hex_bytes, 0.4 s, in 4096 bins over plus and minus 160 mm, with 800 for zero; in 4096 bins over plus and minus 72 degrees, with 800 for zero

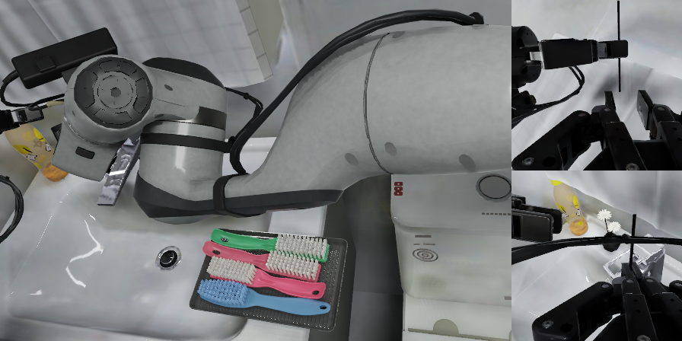R -405 412 520, -58 55 59, 80 24 55, 2. L -474 355 508, 84 32 44, -54 52 66, 26. Camera 715, -23 74 63, 96 29 0

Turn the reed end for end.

8008097FF7FD8013FAFFF7C480C7F781281C7FDB33
